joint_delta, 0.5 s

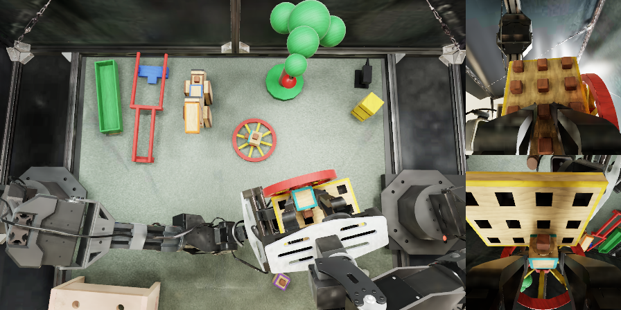R joints 16 2 -18 -32 109 -99, 21 -109 357, 50 6 -86, -27 96 -9, 31. L joints -9 37 9 -19 -89 -163, -13 -119 307, 23 -71 67, 96 29 -2, 12. Camera 14 -3 861, 15 1 -99, 1 -100 0

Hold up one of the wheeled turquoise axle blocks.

R501511482501517487469 L501511497499499499488
